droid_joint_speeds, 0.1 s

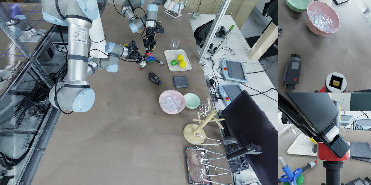R joints 17 -95 123 -39 58 54, 423 -259 226, 75 34 -57, 34 -93 -11, 27. L joints -34 -161 -67 -127 -123 -49, 467 -250 284, -2 -63 -78, -60 -61 51, 47. Camera 439 -1150 1009, -3 58 -82, 100 6 0

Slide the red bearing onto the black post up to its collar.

[0.00, 0.00, 0.00, 0.00, 0.00, 0.00, 1.00, 0.00, 0.00, 0.00, 0.00, 0.00, 0.00, 0.92]
